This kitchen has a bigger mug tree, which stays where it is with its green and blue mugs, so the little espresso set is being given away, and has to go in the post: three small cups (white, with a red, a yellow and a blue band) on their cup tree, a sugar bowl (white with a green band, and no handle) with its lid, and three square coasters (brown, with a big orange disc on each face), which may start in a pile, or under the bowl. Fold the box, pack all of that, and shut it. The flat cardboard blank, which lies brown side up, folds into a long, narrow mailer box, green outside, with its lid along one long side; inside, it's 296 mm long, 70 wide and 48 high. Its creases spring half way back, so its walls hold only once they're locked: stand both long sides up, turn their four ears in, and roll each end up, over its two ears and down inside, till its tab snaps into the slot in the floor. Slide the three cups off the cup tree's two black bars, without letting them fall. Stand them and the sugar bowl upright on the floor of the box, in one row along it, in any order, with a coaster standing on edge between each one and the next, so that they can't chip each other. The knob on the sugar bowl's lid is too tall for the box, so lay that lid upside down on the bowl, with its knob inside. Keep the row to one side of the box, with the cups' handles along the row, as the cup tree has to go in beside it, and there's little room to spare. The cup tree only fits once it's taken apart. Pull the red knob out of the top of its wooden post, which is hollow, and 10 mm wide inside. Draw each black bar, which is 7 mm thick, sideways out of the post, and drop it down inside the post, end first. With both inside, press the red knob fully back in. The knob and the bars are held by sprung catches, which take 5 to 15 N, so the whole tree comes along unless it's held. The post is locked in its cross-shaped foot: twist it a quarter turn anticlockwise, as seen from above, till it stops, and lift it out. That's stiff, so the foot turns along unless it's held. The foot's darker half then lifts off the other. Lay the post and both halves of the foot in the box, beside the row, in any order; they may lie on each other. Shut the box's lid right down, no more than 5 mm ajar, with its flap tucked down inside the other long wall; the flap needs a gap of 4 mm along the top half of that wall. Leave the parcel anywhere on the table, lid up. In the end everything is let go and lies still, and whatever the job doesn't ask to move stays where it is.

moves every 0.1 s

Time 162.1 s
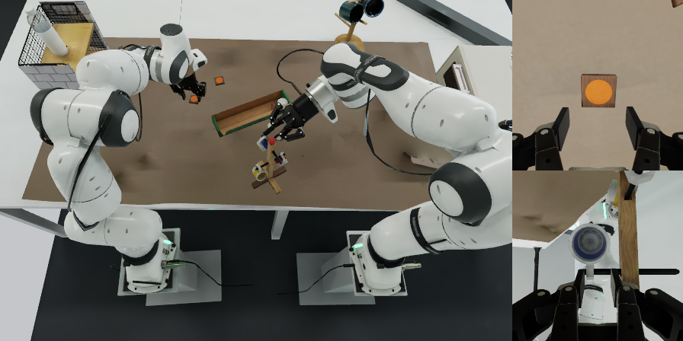C566 R506710371424543452552498415031e603628307 L432764446500600499599500485061e407641345

R490501504500502502500 L501518506
R491501504500502502469 L500515507
R494501503500501501469 L500514507
R497501502500500501469 L500511507
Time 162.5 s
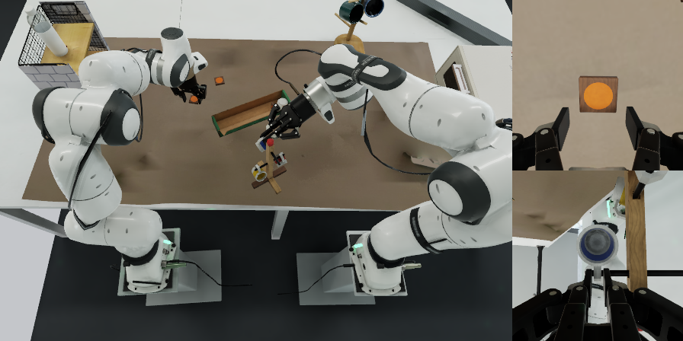C566 R504711372422542453551499414011e603629308 L432768446500600499599500485061e407642346

R500500502500500501485 L500509507
R500499502500500500493 L500507507
R501499501500500500493 L500506507
R502497502500500500493 L500505507
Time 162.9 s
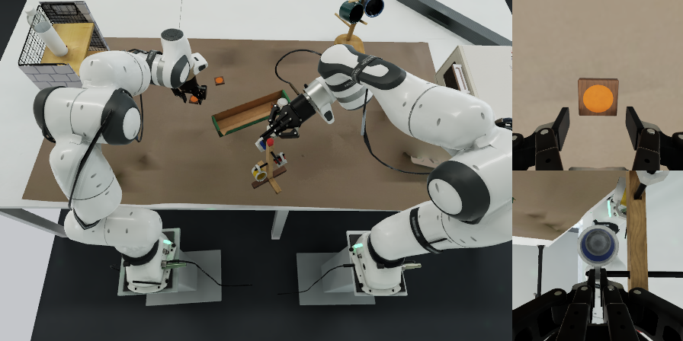C566 R504711372422542454551499414008e603629308 L432769446500600499599500485061e407643347

R504495503 L500504506
R503494505 L500501506501501500460
R502493506 L500499506501500500460
R499494509 L500498504500500501460
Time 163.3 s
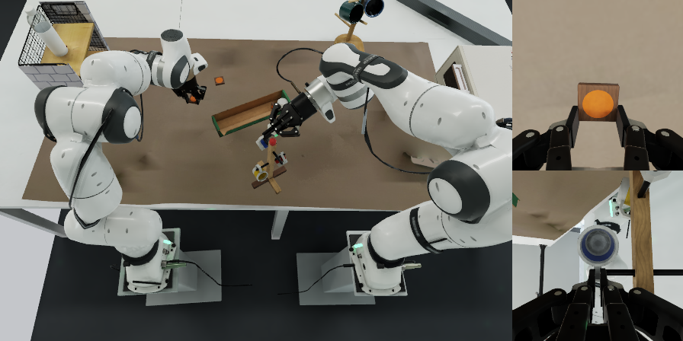C566 R504710374421542454550500413008e603629308 L432770447500600499599499485042e407643348

R496495511 L501497502500500501460
R494497513 L501498500500500501461
R493498514 L501498500500500501461
R493498517 L501493499500501501461
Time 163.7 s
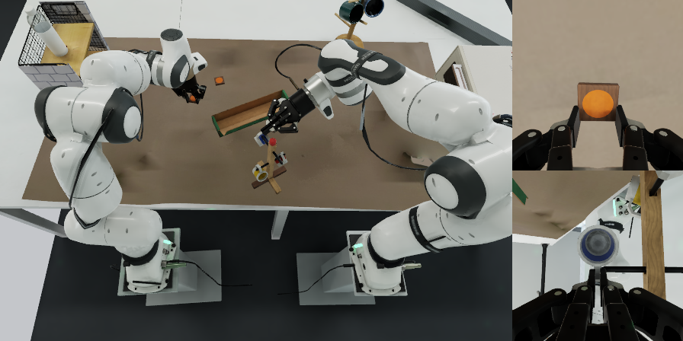C566 R503710377421542455550501413008e602629311 L432769448501600500599499485039e407643348

R494497519 L501488499
R497496526500499497493 L501475499
R500495531500499495493 L501463497500501500490
R501498535503499488493 L505459492501506496490
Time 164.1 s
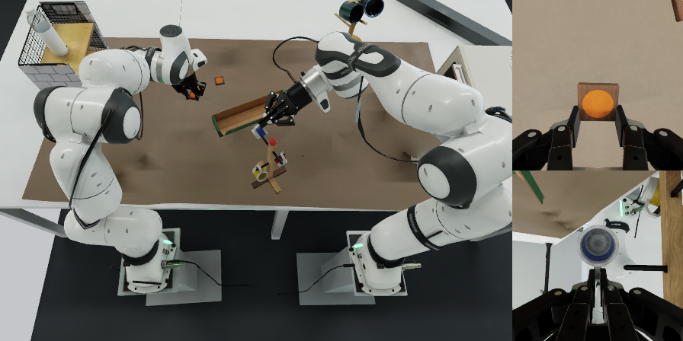C566 R501709384421543456550502413008e600630316 L432765450501600502599499484039e407642347

R502501536506499482493 L508458487502511493490
R500503536508500477493 L512463482504516489490
R498503535510501474493 L513468478506518487490
R496504533510501473493 L513472474507519486490
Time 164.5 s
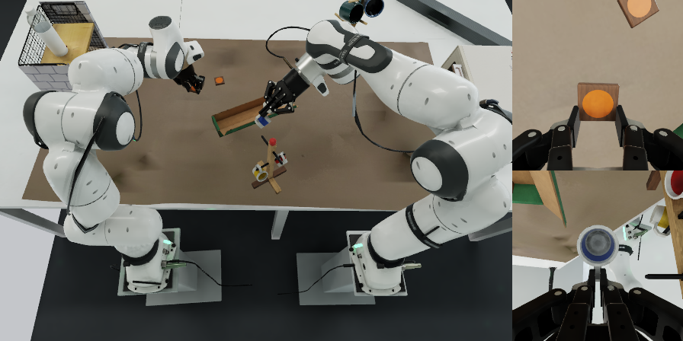C566 R502711394431561460550500413008e598631320 L436755450512599505594490467039e406639341

R495504533511501473493 L513474474509519486490
R497503525507501481493 L513475475511519487490
R498501517503502488493 L514474476512519488490
R502502511501502493493 L514474476513518488490
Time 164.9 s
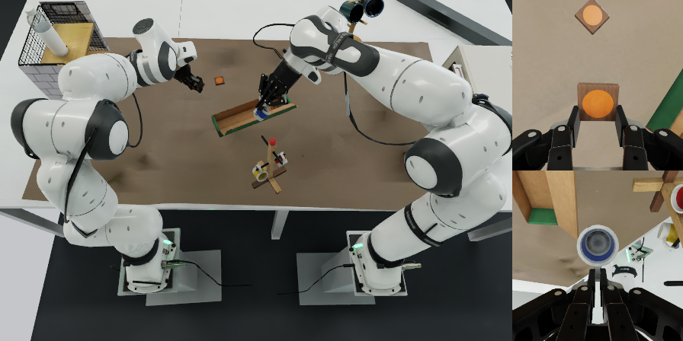C566 R500711400442574465550499413008e596632322 L439749448526596511584483449039e405636334

R505502508500502495493 L514474476514518488490
R506500506500502495493 L513474477515518489490
R506499505500502495493 L513475477516517490490
R505498504500501496493 L513474477517516490490
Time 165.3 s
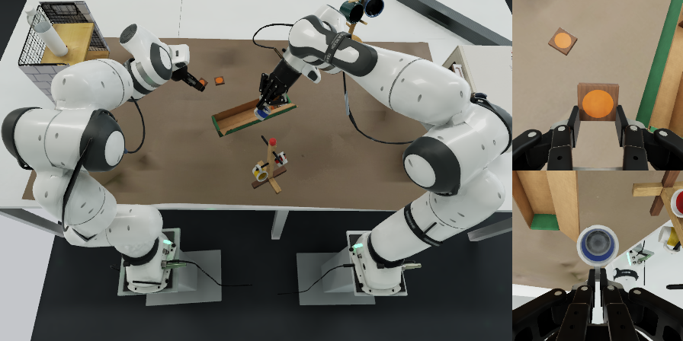C566 R500712401444575466549497413008e595632323 L444741445543588518567482428039e405633326

R503498502 L514474477517516490490
R502499500 L512476478516515491490
L510478479515513492490
L508480480512510493490
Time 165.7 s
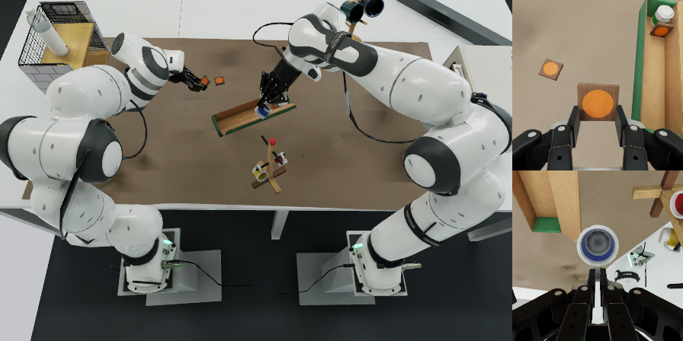C566 R501711402445577467548497412008e595632323 L448736443553581524555489417039e405632321

L506485482508507494490
L507486482506506495490
L508486482506506494490
L509486482506506494490
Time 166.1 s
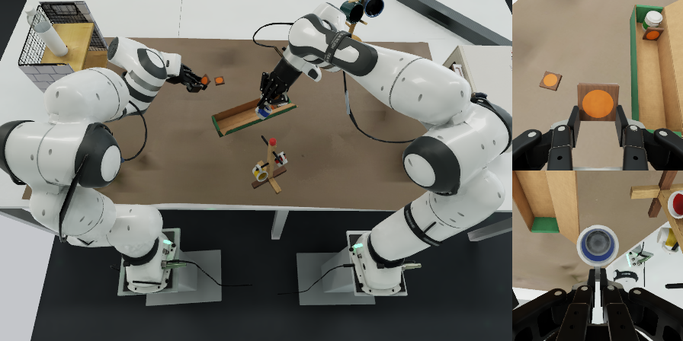C566 R501711401445576466548496413008e595632323 L449733442558577528548496412039e405631318

L509485482507506494490
L509485482507506494490
L509486482506505494490
L508488483503503495490
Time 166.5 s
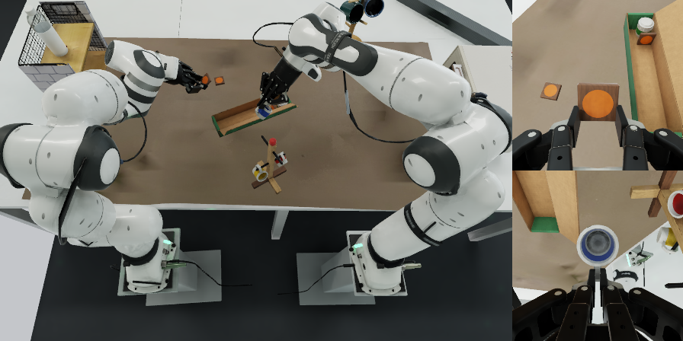C566 R501711401445576466548496413008e595632323 L450731441562573529543500410039e405631316

L506490483501501496490
L506491485500501496490
L506492485500501496490
L506493485500500497490
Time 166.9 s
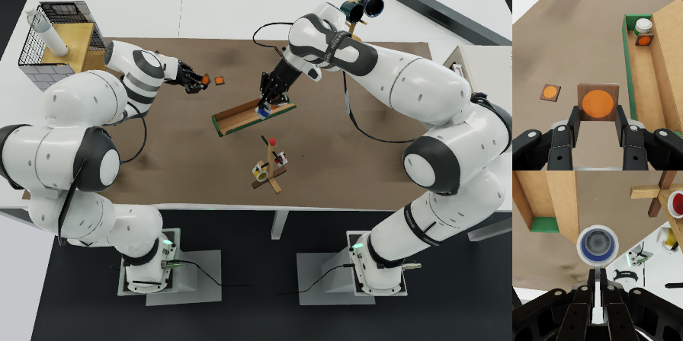C566 R501711401445576466548496413008e595632323 L450731441562573529542501409039e405631316

L506493486500500497490
L505493487
L502495490
L500497494
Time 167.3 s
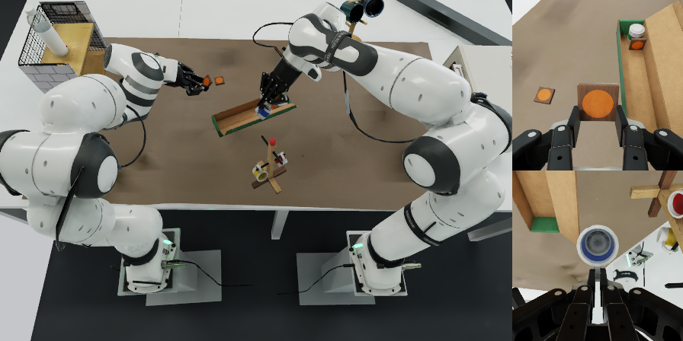C566 R501711401445576466548496413008e595632323 L452729437564571529542500409039e405630312

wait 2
L501502503
L501502503
L501502503
L501502503
L501502503
L501502503
L501502503
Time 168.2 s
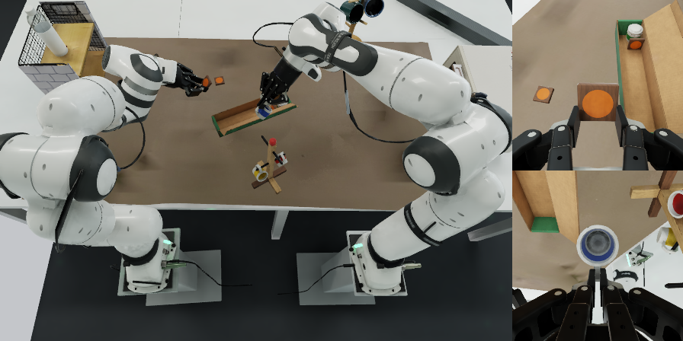C566 R501711401445576466548496413008e595632323 L451728436564571529542500409039e405630311

L501501503
L501501504
L501500504
L501499504
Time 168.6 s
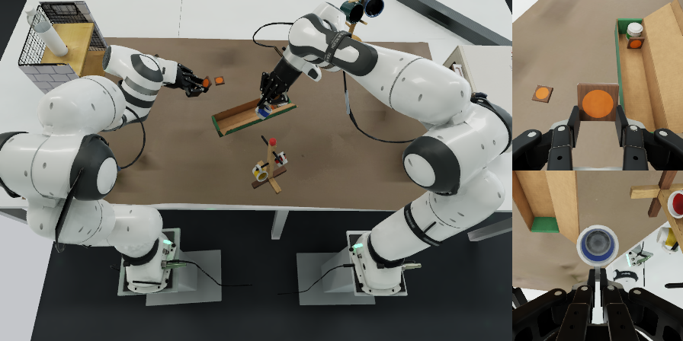C566 R501711401445576466548496413008e595632323 L451729436564571529542499409039e405630311

L501498504
L500498503
hold
hold
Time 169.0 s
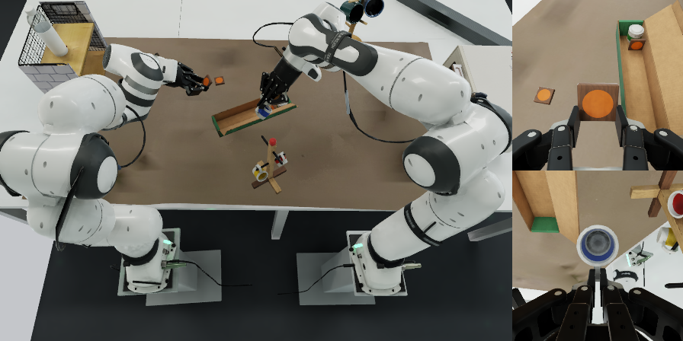C566 R501711401445576466548496413008e595632323 L452729437564571529542500409039e405630312

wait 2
R499507514504501494493
R498514528507501487493
R495513528507502487493
R489515535508503485493
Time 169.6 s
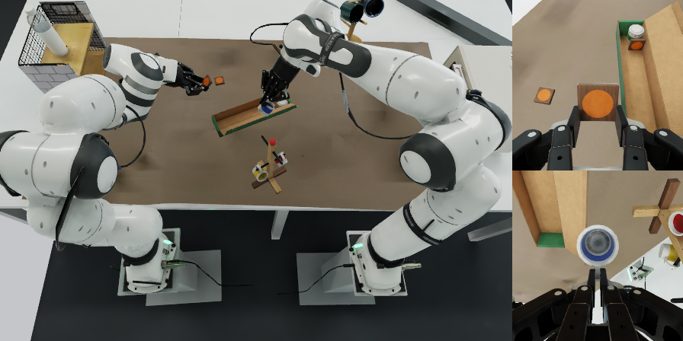C566 R503715407454584470549496413008e594633326 L452729437564571529542500409039e405630312

R487517540509504484493
R488513534508504487493
R487513538508504486493
R488515541510504483493
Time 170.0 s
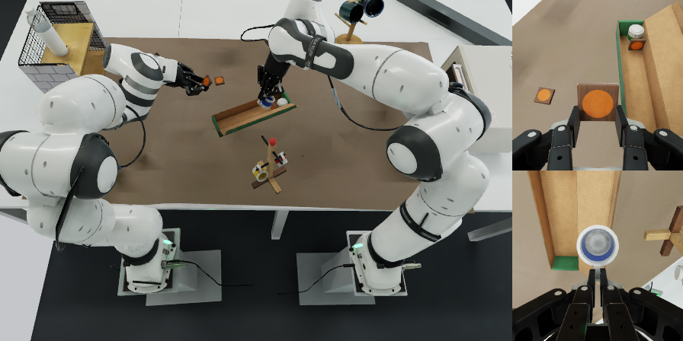C566 R502719417468592479548496412008e589637333 L452729437564571529542500409039e405630312

R489511535508504486493
R487517533509505485493
R489523532510505483493
R492532527512505480493
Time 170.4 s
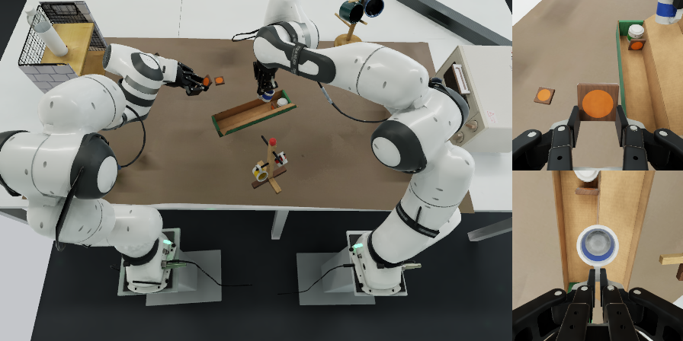C566 R502726426485598489546496411008e583641339 L452729437564571529542500409039e405630312

R491539521513505480493
R491530513510504486493
R491530509509503489493
R495529509509503490493
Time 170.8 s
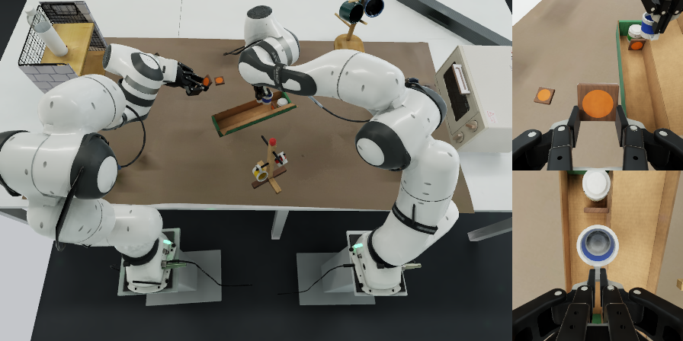C566 R500736429501600497544497410008e577646342 L452729437564571529542500409039e405630312

R497528508507503493493
R496529505505503496493
R496520504504503499493
R497510503503503500493
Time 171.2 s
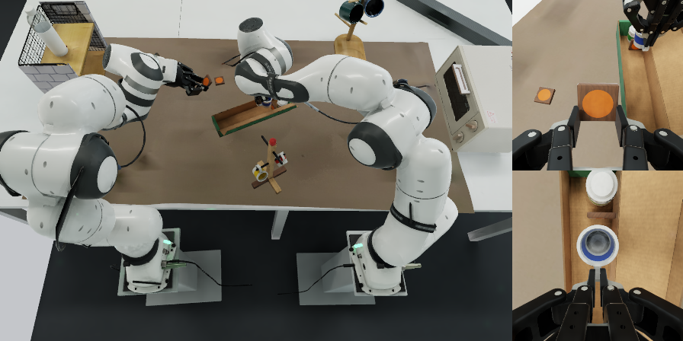C566 R500745431507600500543497410008e574649344 L451729437564571529542500409039e405630312

R498502501503503500493
R498498500503503500493
R498505499503502500493
R498512499503502500493
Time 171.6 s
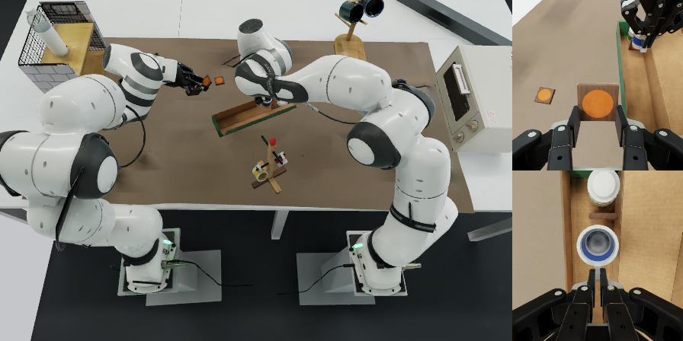C566 R500746432507600501543498410008e573649345 L451729437564571529542500409039e405630312

R498520498
R500526498
R500527498
R501525498
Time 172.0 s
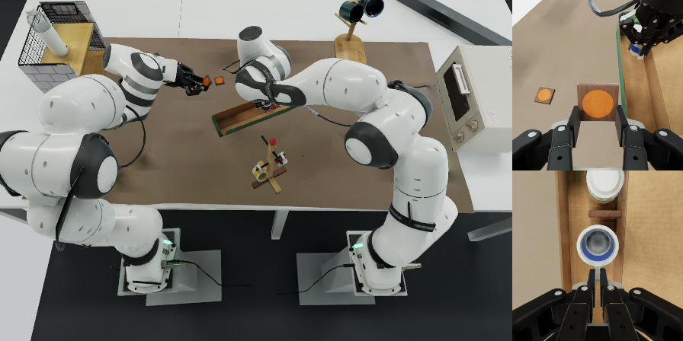C566 R500752431507600501542498409008e572650345 L451729437564571529542500409039e405630312

R501519498
R502515498
R501509498
R501505498
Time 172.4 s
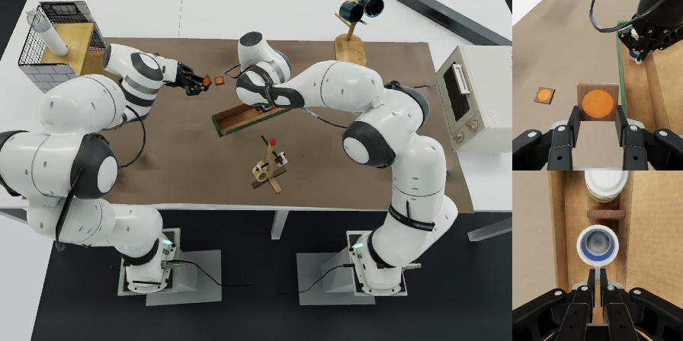C566 R500757431507600501542498409008e572651346 L451729437564571529542500409039e405630312

R501502498
R500501498
R500501498
R501501498
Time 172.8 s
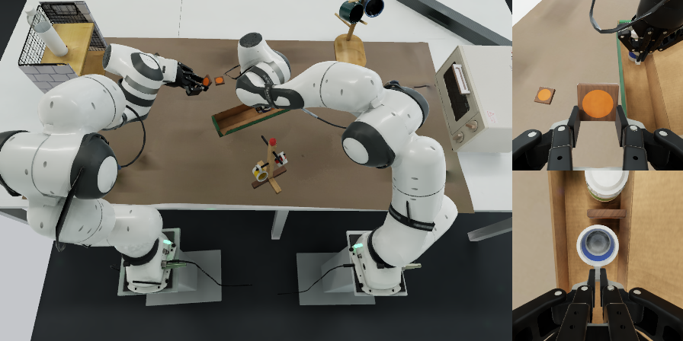C566 R500757432507600502542499409008e571651346 L451729437564571529542500409039e405630312

R502502497
R503502496
R504502496
R505502496
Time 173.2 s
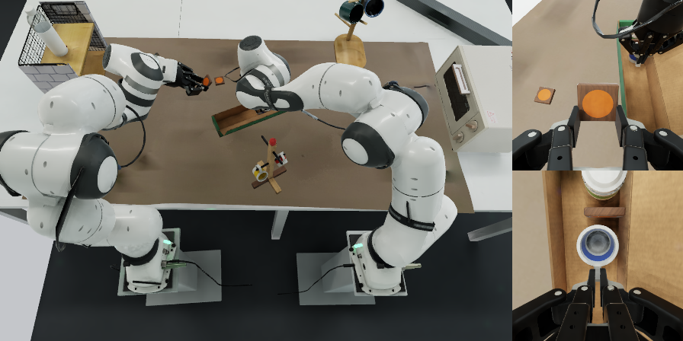C566 R500759431507600503541499409008e571651346 L451729437564571529542500409039e405630312

R505502496
R506501496
R507501497
R509501498
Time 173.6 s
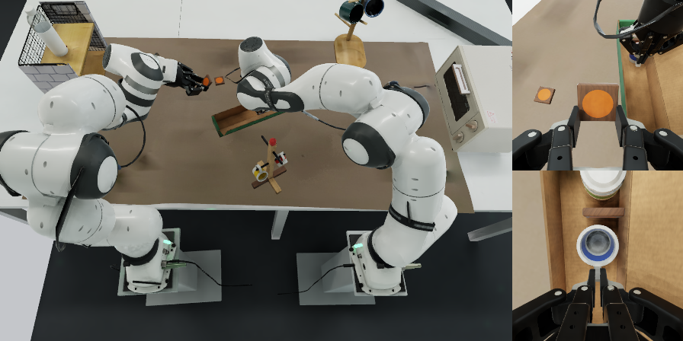C566 R500759431507600503541500409008e571651346 L451729437564571529542500409039e405630312

R511501498
R512501499
R513501499
R513501499
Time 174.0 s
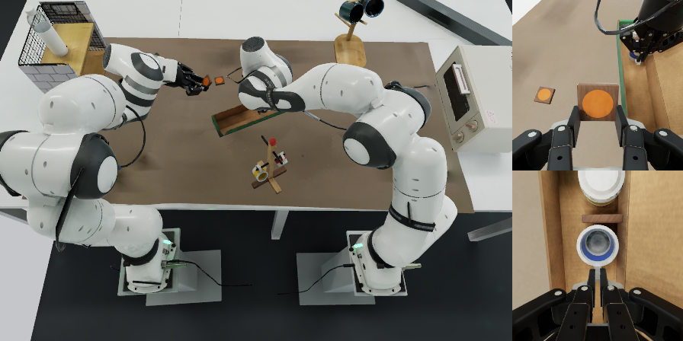C566 R501759431507600504541500409008e572651345 L451729437564571529542500409039e405630312

R513501499
R513501499
R512501498
R510501498
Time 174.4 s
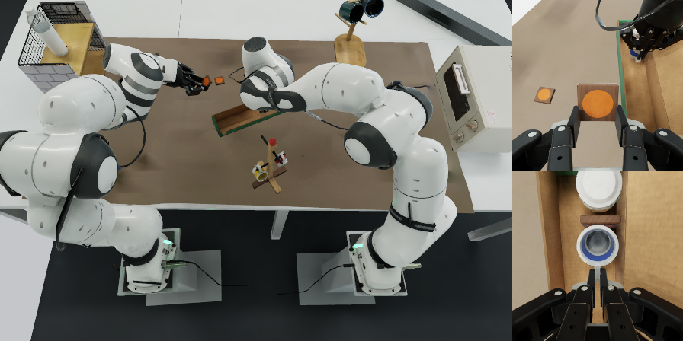C566 R503759432507600504540501408008e572650345 L451729437564571529542500409039e405630312

R508501498
R507501498
R507501498
R507501498
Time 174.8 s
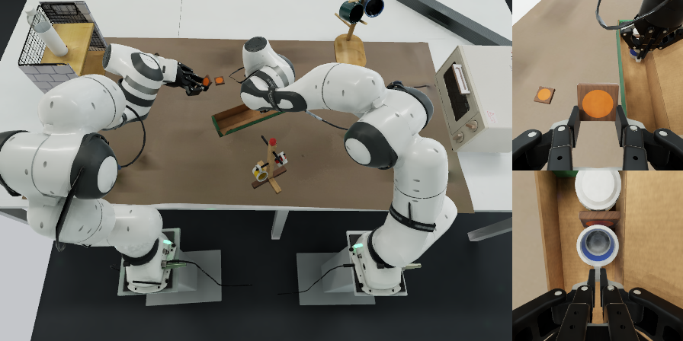C566 R504759432507600504540501408008e573650345 L451729437564571529542500409039e405630312

R506501498499498501514
R505501498499498501510
R502501498499499501510
R499499498
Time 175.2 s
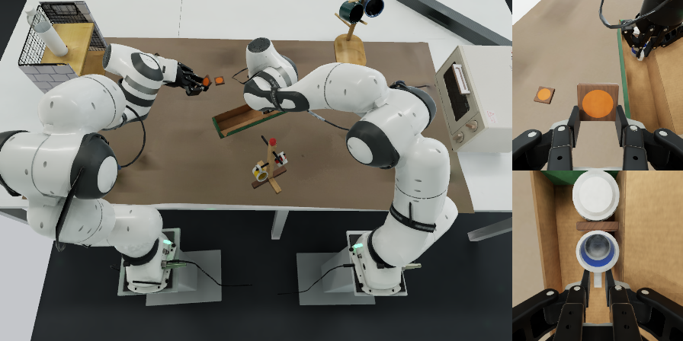C566 R507761431508600503541500409018e574649345 L451729437564571529542500409039e405630312

R495496499
R494495499
R495495500
R497497501
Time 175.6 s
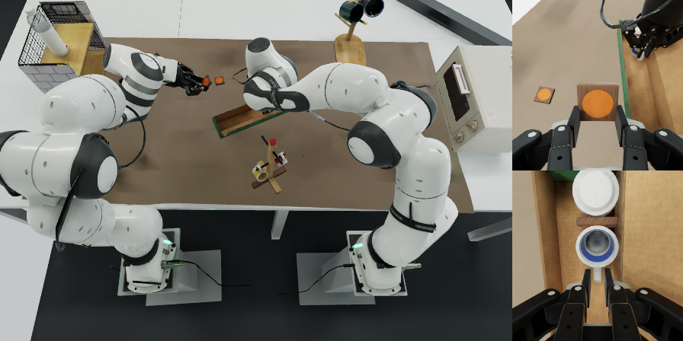C566 R506760431507600503541500409017e574649345 L451729437564571529542500409039e405630312

R499499501
hold
hold
hold
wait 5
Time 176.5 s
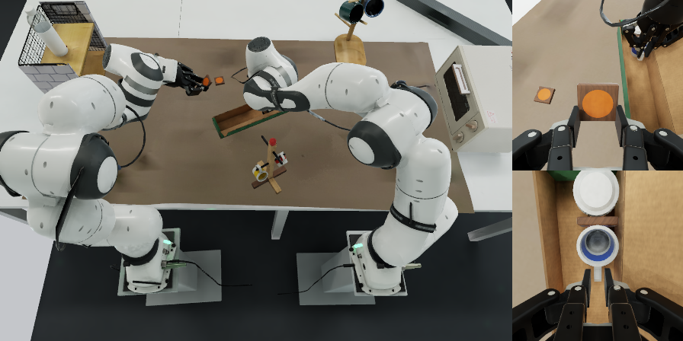C566 R505759431506600503541500409017e574649345 L451729437564571529542500409039e405630312

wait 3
R500496501
R499491501
R498483504
R497475506
R498468506498496501500
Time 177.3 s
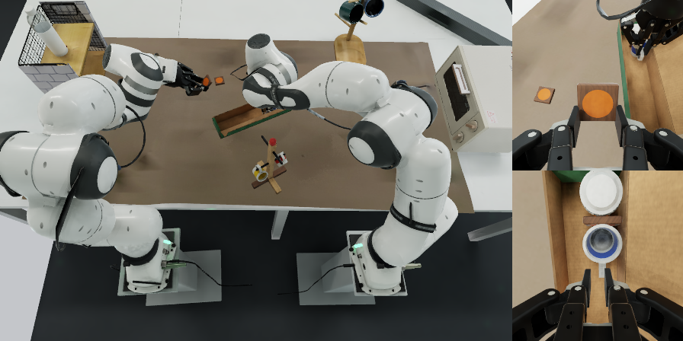C566 R505757432506600503541501409017e574649345 L451729437564571529542500409039e405630312

R499463505497492502500
R500468505496486505500
R500474505495481508500
R500480505495478510500
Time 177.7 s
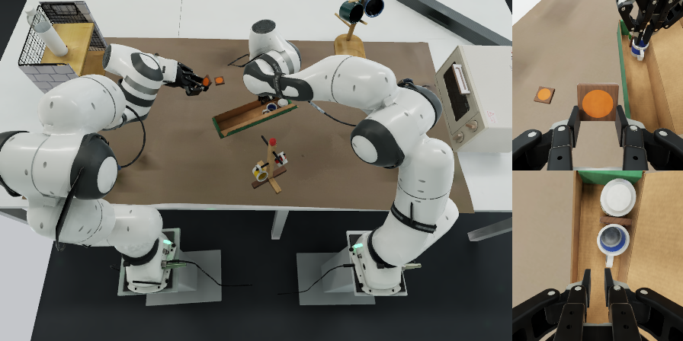C566 R504748435499600500553501415017e576648345 L451729437564571529542500409039e405630312

R499484505495476511500
R499485506495476512500
R497484506496476512500
R496484506497476512500
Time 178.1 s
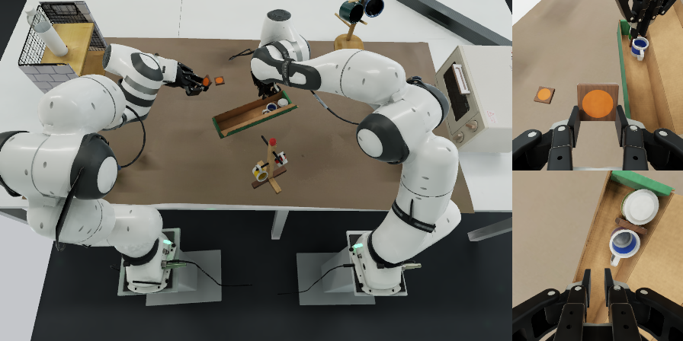C566 R504744438487599495572506430017e580647347 L451729437564571529542500409039e405630312

R495484505498476513500
R495485505498475513505
R495487506499475513505
R495488506499478512506 L510503489
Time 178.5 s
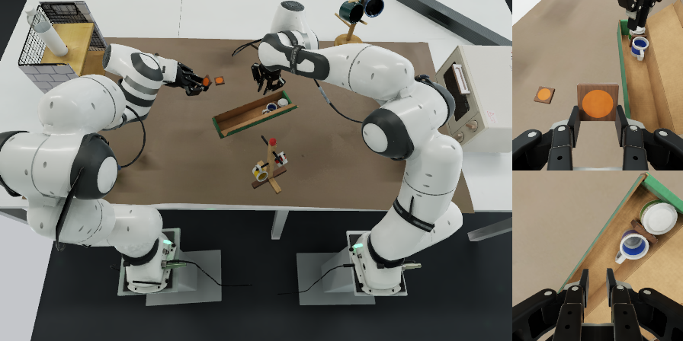C566 R503740439477597490584515448022e583647349 L451729437564571529542500409039e405630312

R494491506500481511500 L520505478
R493493506500483511500 L529506468
R493496504499488508500 L526503473
R494496504499488508500 L528502473
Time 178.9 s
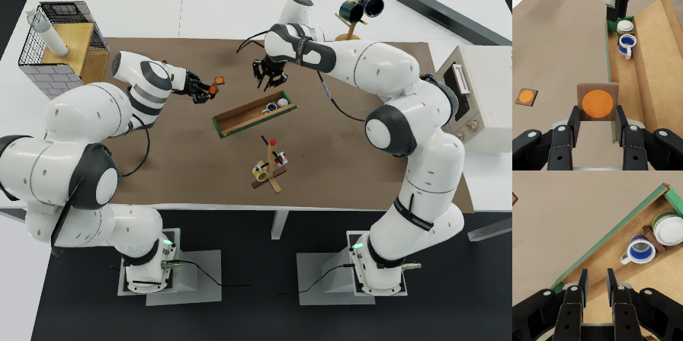C566 R503737441467594487589526464023e585648351 L458731430563573528541500409039e407630308

R494495505500487508500 L531502474501499497490
R494493506500485510500 L535504473501499497490
R494492506501484511500 L541506482
R494492507501484511500 L545508491
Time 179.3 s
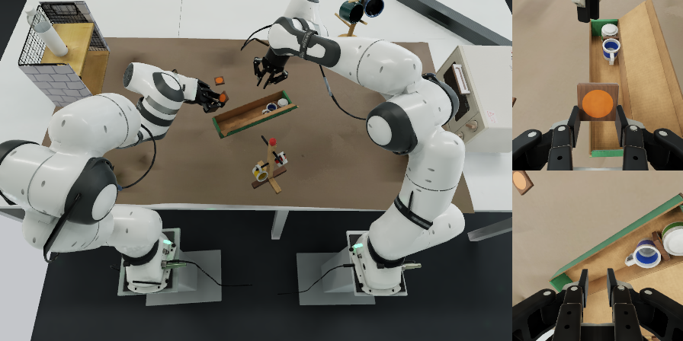C566 R502736443462591484591534475023e587649352 L466733423563572528541500409039e407630304

R494493507501485511500 L546508500
R494493507502485511500 L544510515
R494493506502485512500 L542512530499499497490
R494493506502485512500 L541511542499498497490
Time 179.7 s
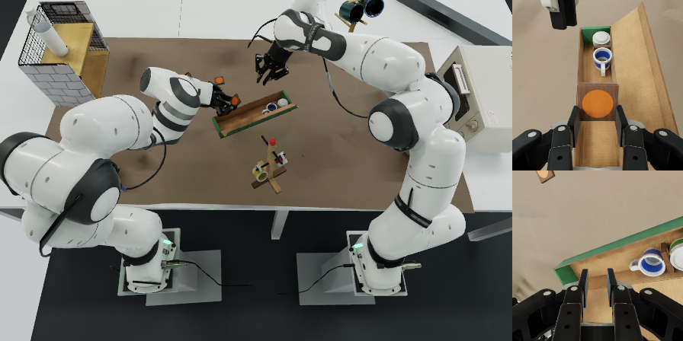C566 R502733445454586481589546491023e589651355 L478735422562573529541502409039e409630307

R494492506502485512500 L540512551499498496490
R494493506502486511500 L538513553498499496490
R494493505502487511500 L534513550498500497490
R494495504502489509500 L529512545
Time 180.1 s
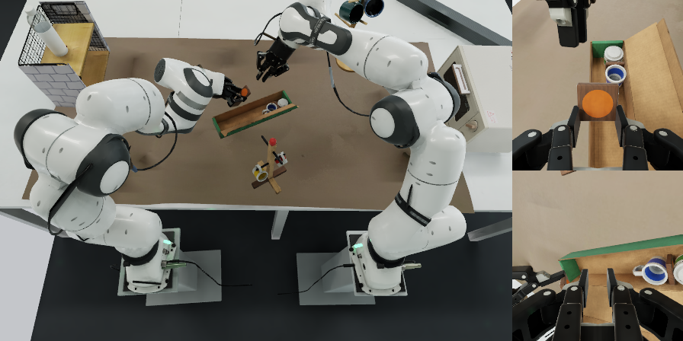C566 R501731447448582478584555505023e591652357 L486737433563572530542501409039e411632320

R495497503501492507500 L522510534
R495494504502490510500 L517507524
R494491505504486513500 L512505515
R494490507505483516500 L509504511
